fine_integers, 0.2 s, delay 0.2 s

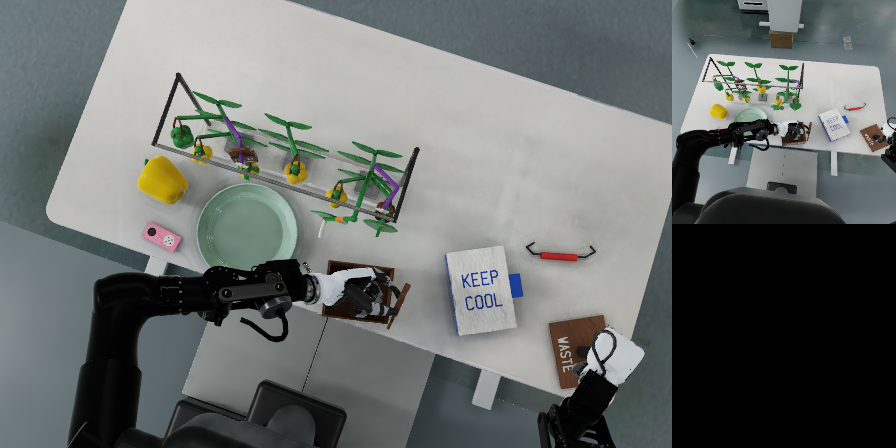R 402 -480 57, 7 16 -98, 90 -43 0, 69, tips -27 104 191, -29 190 205, -38 125 157, -59 130 148, -79 136 140. L 355 -97 146, -8 -99 7, 59 -10 -80, 41, tips 9 109 197, 11 184 203, 23 127 151, 45 133 146, 66 138 140. Camera 279 -9 1560, 12 5 -99, 35 -94 0
40245,-48017,5697,-25655,-16219,-2287,6933,-2741,10367,19062,-2863,19021,20543,-3825,12484,15704,-5863,13028,14822,-7891,13621,13995,35545,-9699,14550,6640,17901,-19614,4063,922,10895,19666,1103,18359,20290,2291,12722,15067,4460,13300,14559,6592,13773,14030

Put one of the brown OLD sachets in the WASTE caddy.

40249,-48017,5691,-25662,-16202,-2278,7503,-2739,10396,19053,-2880,18955,20558,-3825,12484,15704,-5863,13028,14822,-7891,13621,13995,35670,-8290,12861,12405,17534,-16209,2571,919,10888,19666,1104,18353,20291,2291,12722,15067,4460,13300,14559,6592,13773,14030
